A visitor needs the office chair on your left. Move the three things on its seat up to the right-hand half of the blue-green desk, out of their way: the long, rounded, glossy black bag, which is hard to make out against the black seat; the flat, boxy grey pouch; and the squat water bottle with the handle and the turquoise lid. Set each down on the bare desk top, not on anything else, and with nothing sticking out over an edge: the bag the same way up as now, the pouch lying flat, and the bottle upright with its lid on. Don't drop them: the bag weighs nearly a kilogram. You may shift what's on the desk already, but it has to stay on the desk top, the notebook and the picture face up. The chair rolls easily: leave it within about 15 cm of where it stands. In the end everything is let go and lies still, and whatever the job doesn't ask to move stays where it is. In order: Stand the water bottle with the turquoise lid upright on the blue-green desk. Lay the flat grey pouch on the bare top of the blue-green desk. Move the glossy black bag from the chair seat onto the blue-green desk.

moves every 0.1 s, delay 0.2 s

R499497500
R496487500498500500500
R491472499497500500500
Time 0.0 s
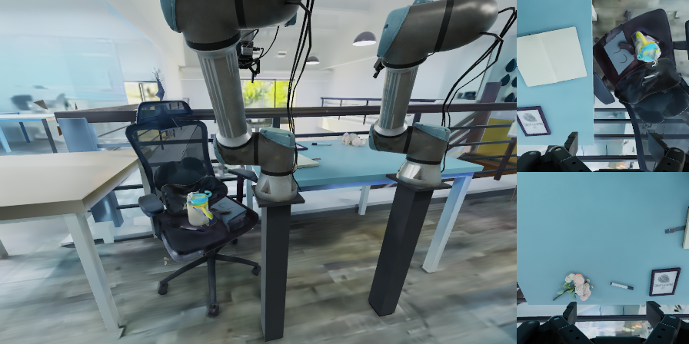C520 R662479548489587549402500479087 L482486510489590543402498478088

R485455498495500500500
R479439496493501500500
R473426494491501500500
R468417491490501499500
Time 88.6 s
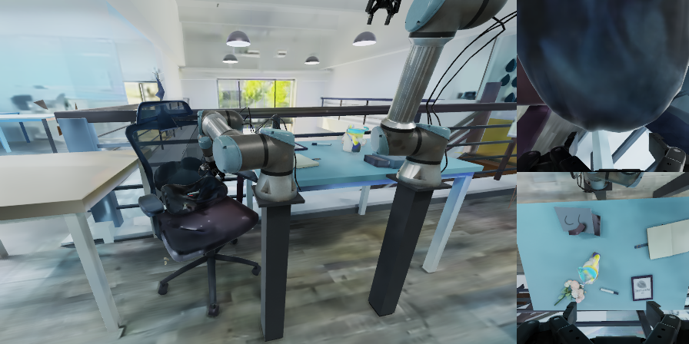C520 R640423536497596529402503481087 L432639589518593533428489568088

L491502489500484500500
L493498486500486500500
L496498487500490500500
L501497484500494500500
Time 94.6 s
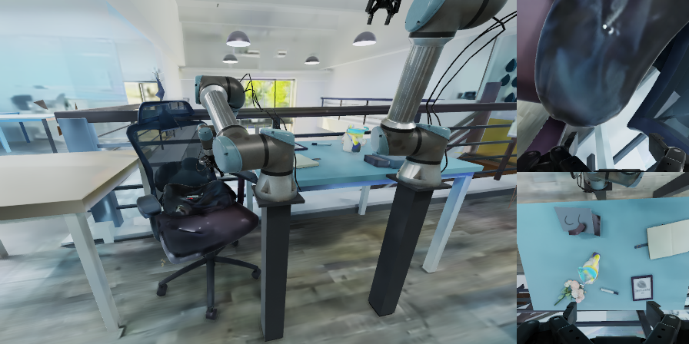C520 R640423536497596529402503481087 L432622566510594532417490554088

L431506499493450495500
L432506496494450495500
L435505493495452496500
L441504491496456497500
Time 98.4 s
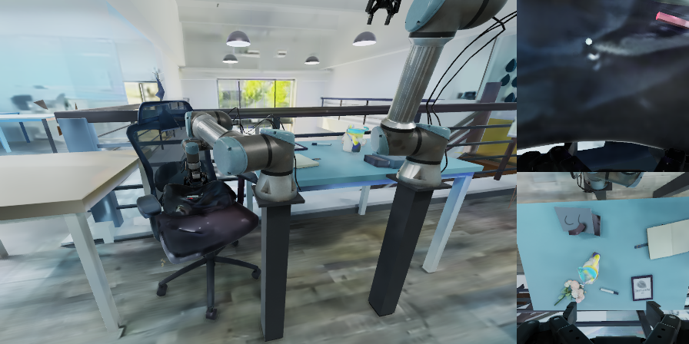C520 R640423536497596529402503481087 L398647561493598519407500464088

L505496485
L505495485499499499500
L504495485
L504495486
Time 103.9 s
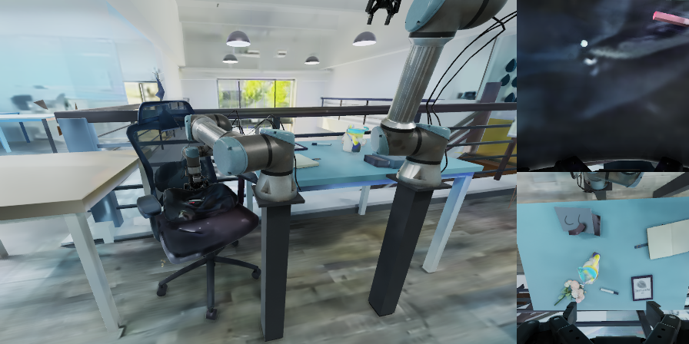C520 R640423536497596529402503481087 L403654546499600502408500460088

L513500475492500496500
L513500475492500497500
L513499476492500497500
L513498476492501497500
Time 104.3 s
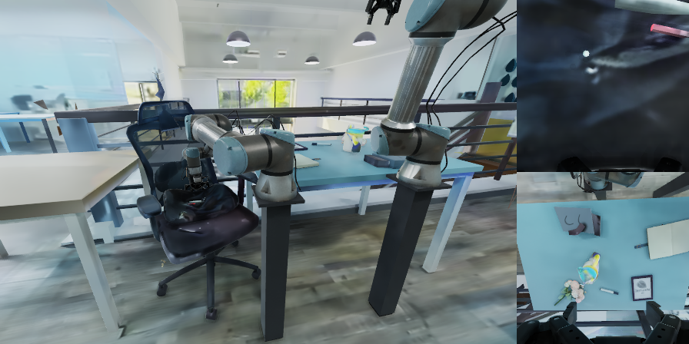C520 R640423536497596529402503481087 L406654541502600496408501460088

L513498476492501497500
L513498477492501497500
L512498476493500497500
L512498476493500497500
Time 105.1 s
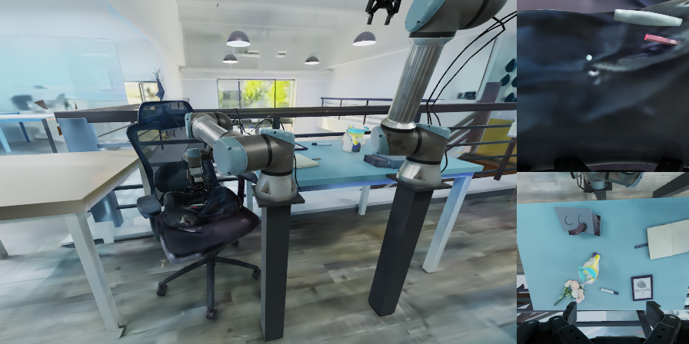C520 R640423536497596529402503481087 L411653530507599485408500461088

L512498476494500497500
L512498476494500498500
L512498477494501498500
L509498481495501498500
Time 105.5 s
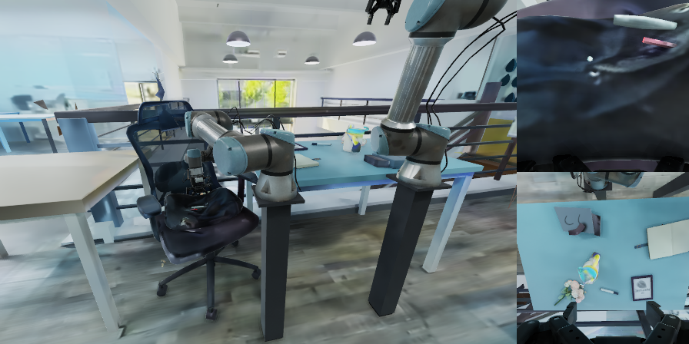C520 R640423536497596529402503481087 L414653525509598480408501461088

L509498483496501498500
L508498484496500498500
L508498485496500498500
L508498485496500498500
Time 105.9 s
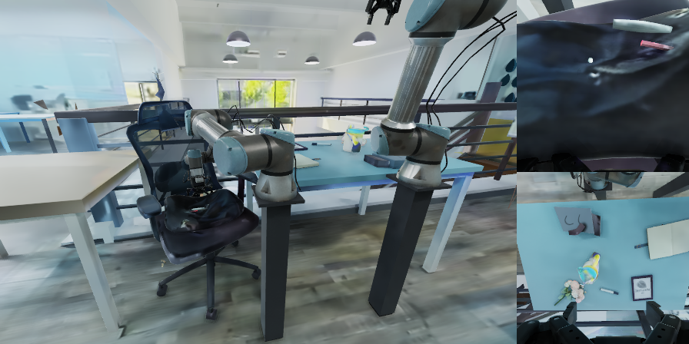C520 R640423536497596529402503481087 L416652520511597476408501461088

L507499485496500499500
L507499486496500499500
L507499486496500499500
L506499488497500499500
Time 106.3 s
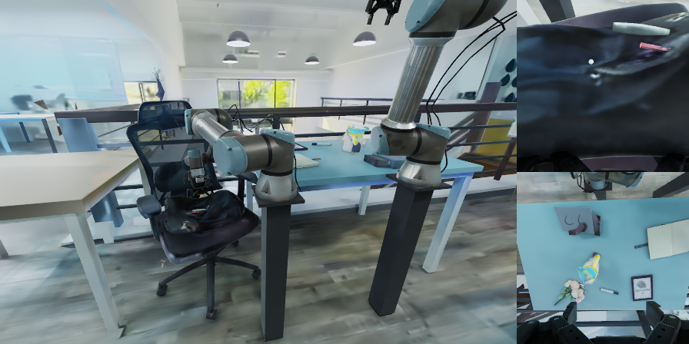C520 R640423536497596529402503481087 L418652517512596474408501461088

L506499489497500499500
L505499490
L505499491
L505499492498500499500
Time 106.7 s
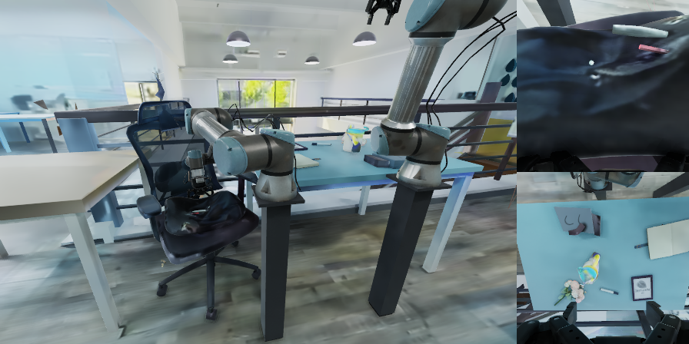C520 R640423536497596529402503481087 L419652515512595472408500461088

L504499493
L504499493
L504499493498500499500
L504499494
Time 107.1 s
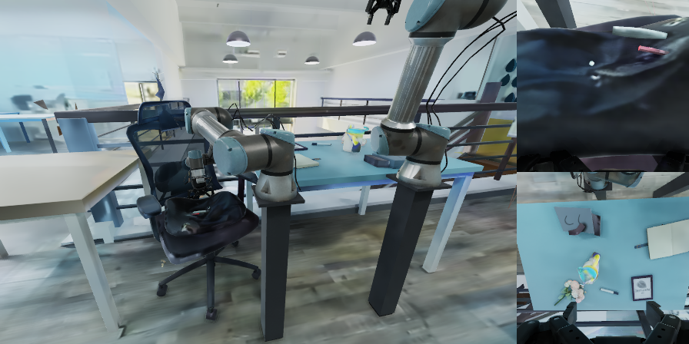C520 R640423536497596529402503481087 L420651513513595471408500461088

L503500494
L503500494
L503500494498500499500
L503500494
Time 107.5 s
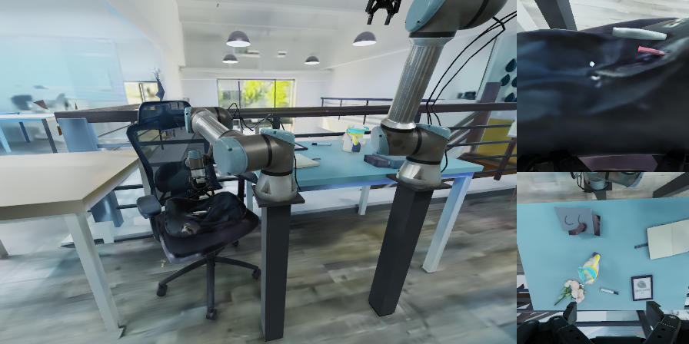C520 R640423536497596529402503481087 L420651512513595470408501461088

L503500494
L503499494
L503500494498500499500
L503499494
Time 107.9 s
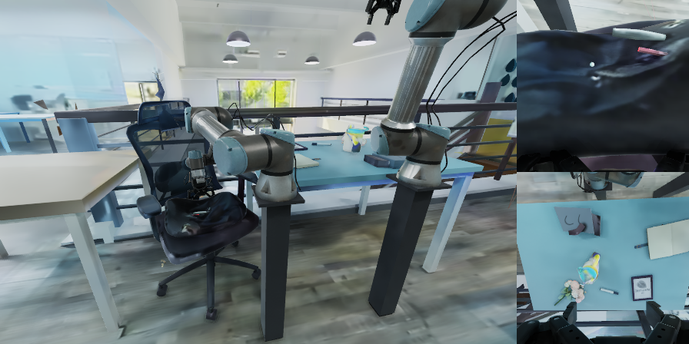C520 R640423536497596529402503481087 L421651511513594469408501461088

L503499494
L503499494
L502500495
L501500497
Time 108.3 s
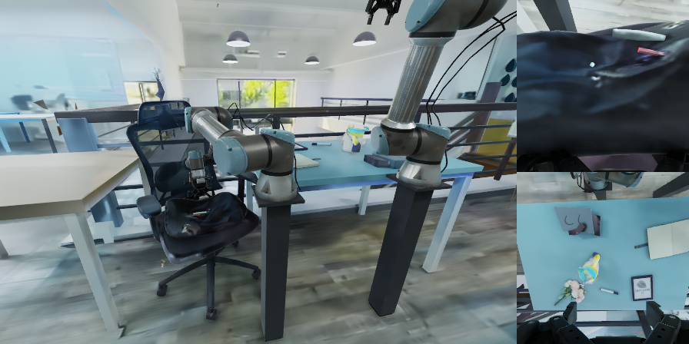C520 R640423536497596529402503481087 L421651510514594469408501461088

L501500498
L501500498
L501500498
L501500498
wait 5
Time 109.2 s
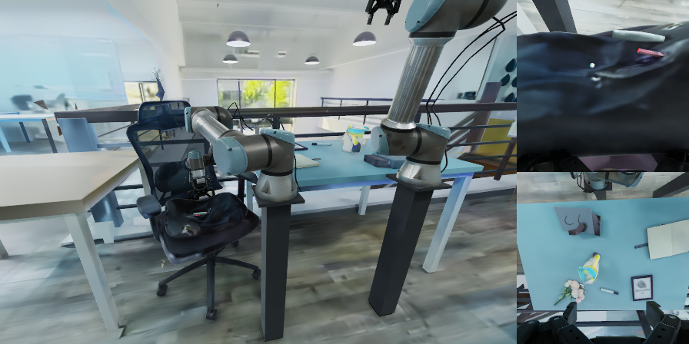C520 R640423536497596529402503481087 L422651509514594468408501461088

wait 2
L502500495499501500500
L505499490498501499500
L508499485497501499500
L509499482496501499500
L510499481496501499500
L511499480496500499500
L511498479497500499500
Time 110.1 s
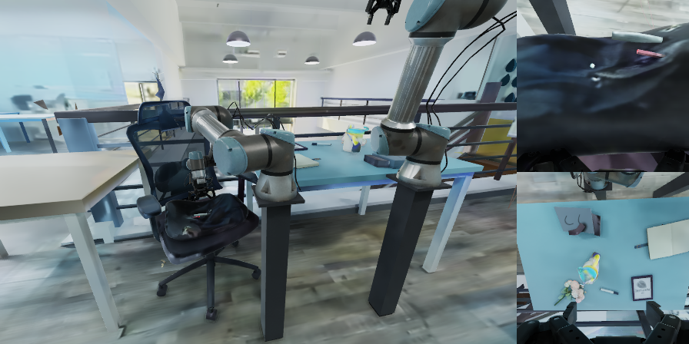C520 R640423536497596529402503481087 L424651505515592465408500462088

L511498480497500499500
L511498480
L511499479
L510499480
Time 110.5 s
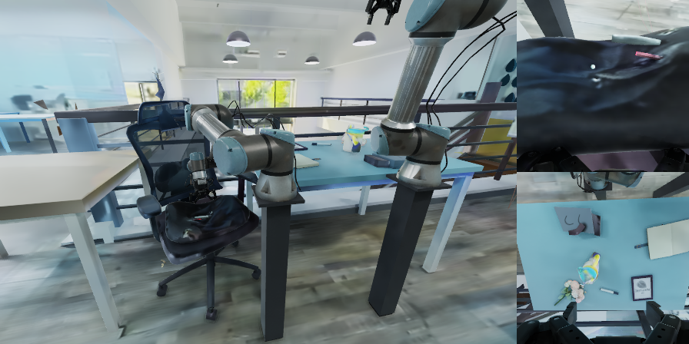C520 R640423536497596529402503481087 L426650501516591462408500462088

L511499479
L510499479499501500500
L510499479
L510499479
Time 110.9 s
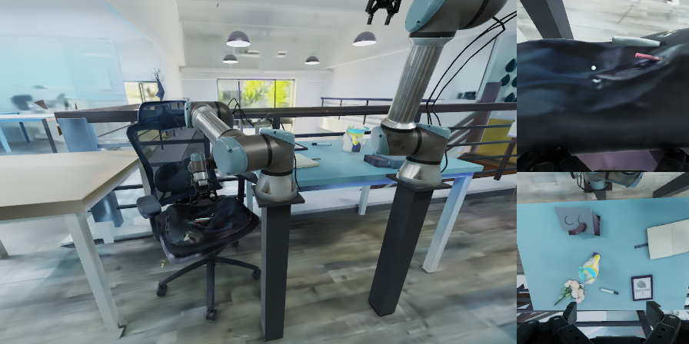C520 R640423536497596529402503481087 L429650496516591461408500462088

L510499480
L510499479
L511499479
L510499479
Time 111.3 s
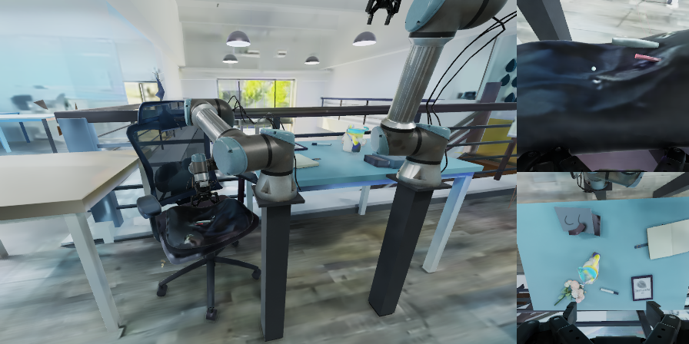C520 R640423536497596529402503481087 L431650491516591461407500462088

L506494487
L502490495
L499486502
L496483507
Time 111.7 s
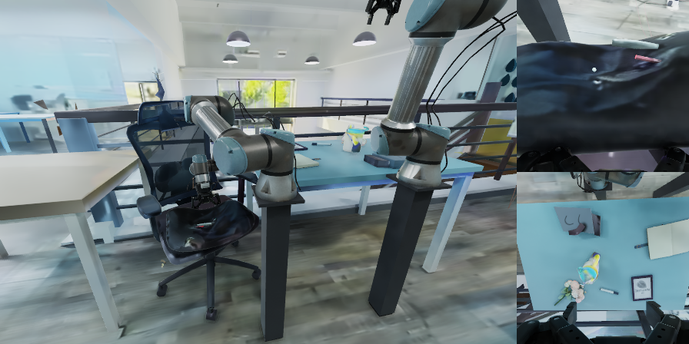C520 R640423536497596529402503481087 L434649486516590460407500462088

L495481509
L495480510
L494479511
L495479511
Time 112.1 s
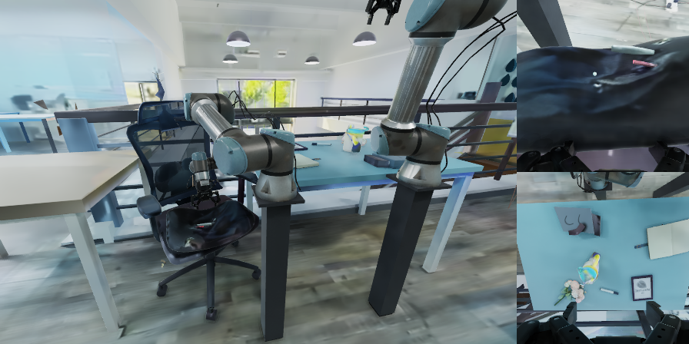C520 R640423536497596529402503481087 L433645487516590460407500462088

L495479510
L495478510
L495478510502500501500
L495478509
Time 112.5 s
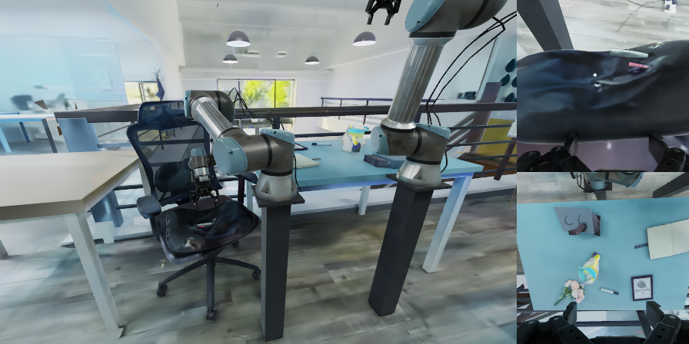C520 R640423536497596529402503481087 L432641489516590460407500462088

L496478509
L496478508
L496478508502500500500
L496478508
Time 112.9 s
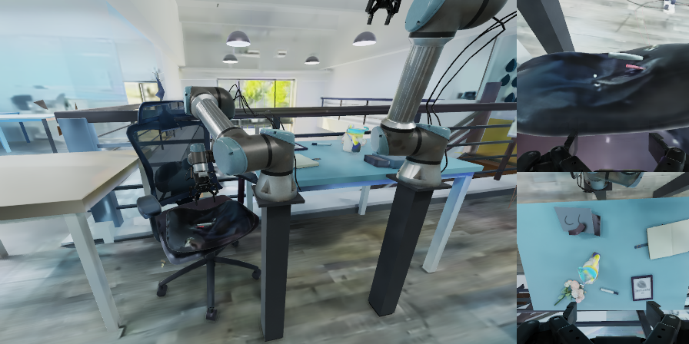C520 R640423536497596529402503481087 L431635491515591461407500462088

L497483507
L498489505
L499494504
L499497503
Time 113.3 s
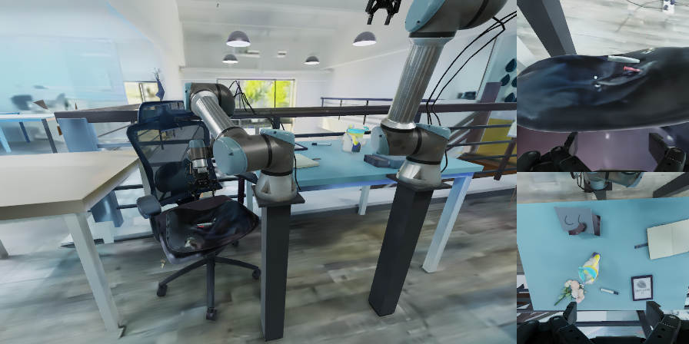C520 R640423536497596529402503481087 L430630492515591462407500462088

L499498502
L499499502
L499499502
hold
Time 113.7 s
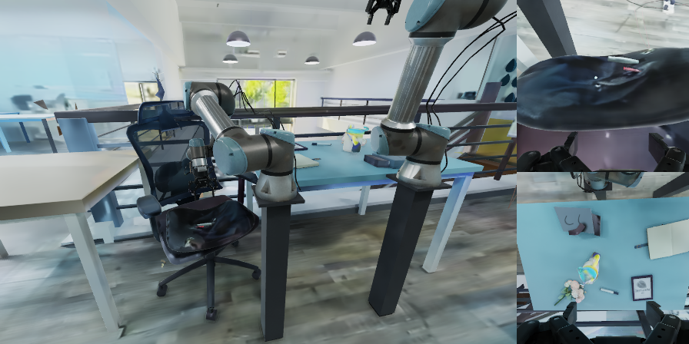C520 R640423536497596529402503481087 L430629492516591462407500462088

hold
hold
hold
hold
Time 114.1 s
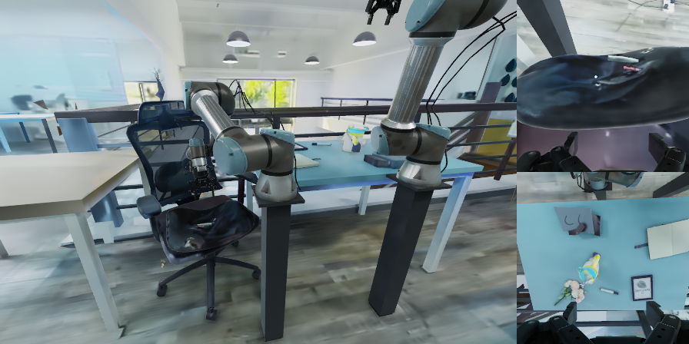C520 R640423536497596529402503481087 L430629493515592463407500462088

L500507500
L500513501
L500517501
L500522500
L500524500
L500525500
L501526499
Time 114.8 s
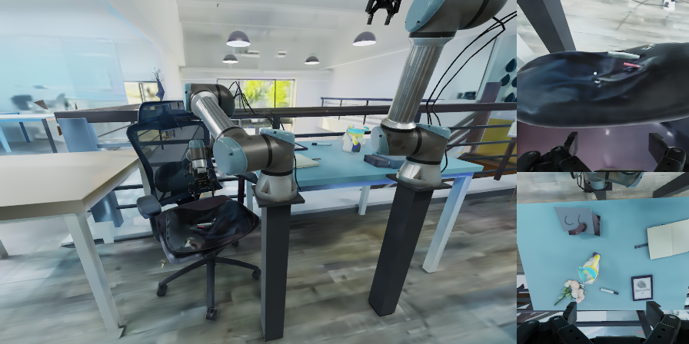C520 R640423536497596529402503481087 L429632493515592463407500462088

L502526497
L502525496
L503525495
L503524494
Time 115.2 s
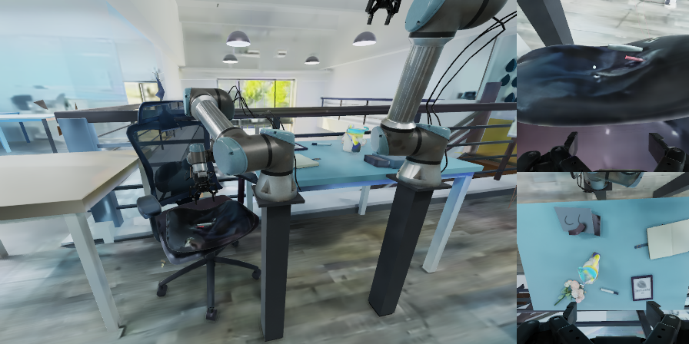C520 R640423536497596529402503481087 L429638494515592463407500462088

L503519495
L503518494499500500500
L503518494
L503518494
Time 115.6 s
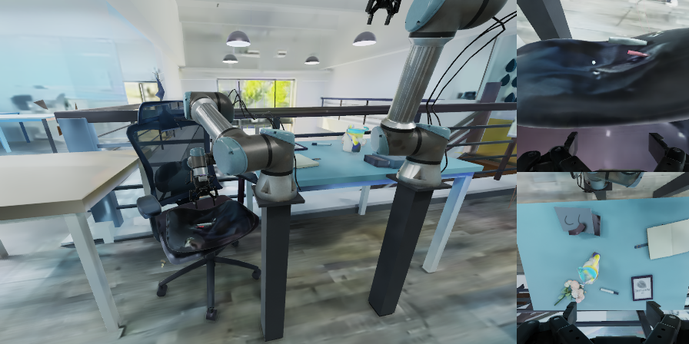C520 R640423536497596529402503481087 L430643493515592463407500462088

L503518494
L504515492
L505512491
L505510490
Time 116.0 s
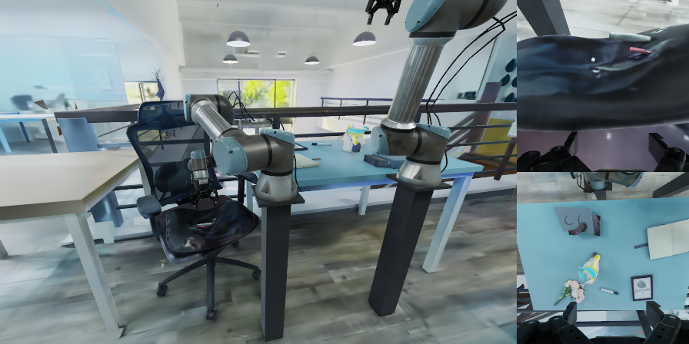C520 R640423536497596529402503481087 L431647491515592463407500462088

L506508489
L506507489
L505506489
L504505491
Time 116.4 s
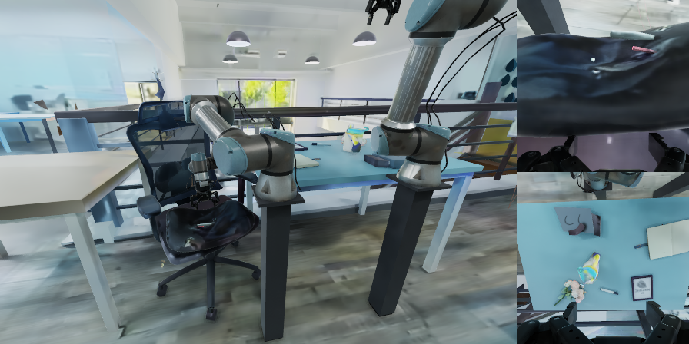C520 R640423536497596529402503481087 L431649490515592463407500462088

L504504492
L503502493
L503502493500499500500
L503501493
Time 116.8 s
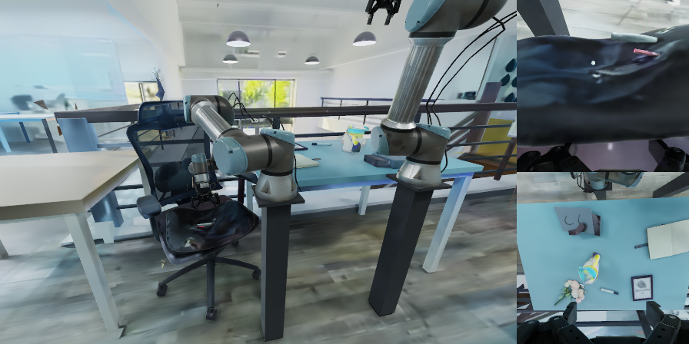C520 R640423536497596529402503481087 L433650488515591463407500462088

L502500494
L503500495
L503500495
L503500495
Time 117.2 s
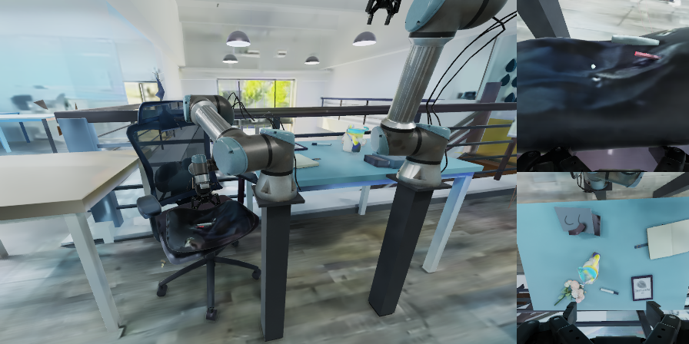C520 R640423536497596529402503481087 L433650486516591463408500462088

L502500495
L502500495
L503500495
L503500495
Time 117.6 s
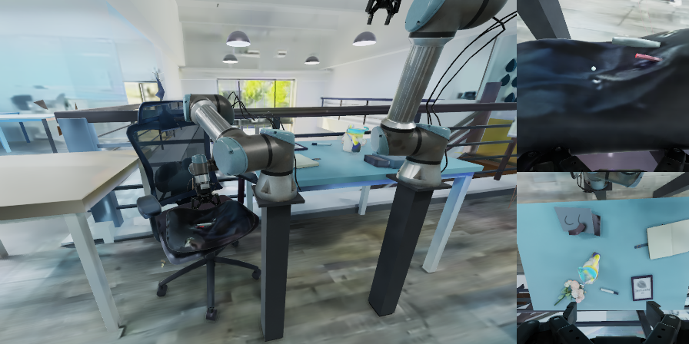C520 R640423536497596529402503481087 L434650486515592463408500462088

L503500495
L503500495
L503500495
L502500495
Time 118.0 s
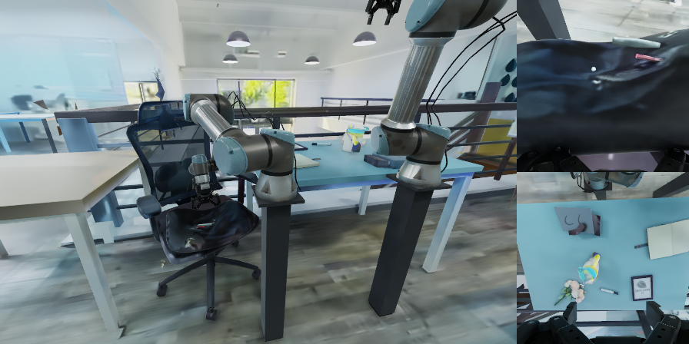C520 R640423536497596529402503481087 L434650485515592463408500462088

L502500496
L501500497
L501501498
L501501498
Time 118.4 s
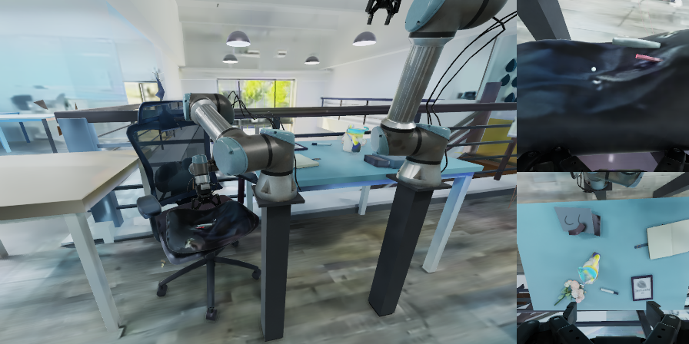C520 R640423536497596529402503481087 L434650484516592463408500462088

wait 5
L502500496
L503500494
L501495497
L499490502
L496484507
L494481510
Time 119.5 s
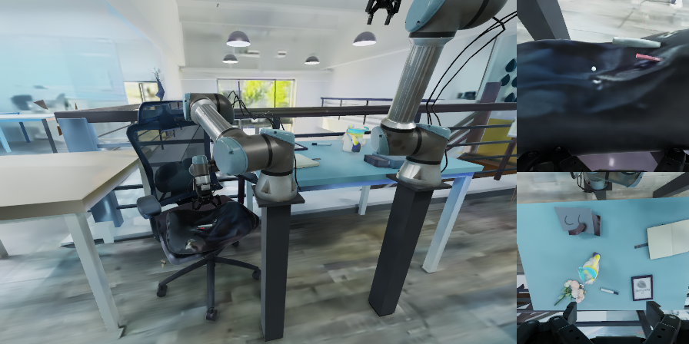C520 R640423536497596529402503481087 L435650483516591463408500462088

L493479512
L493478513
L493478514
L493478514
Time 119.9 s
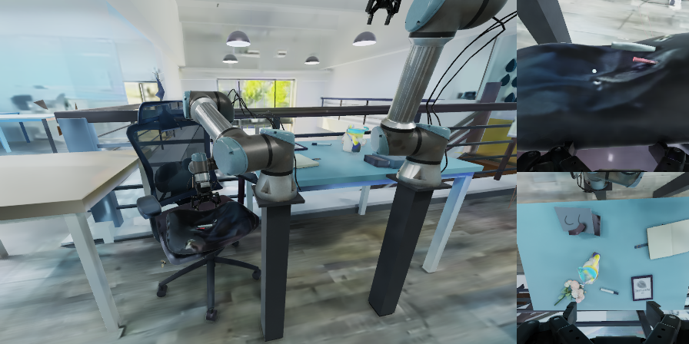C520 R640423536497596529402503481087 L434646484516591462408500461088

L493477513
L494476513
L494476512
L494476512
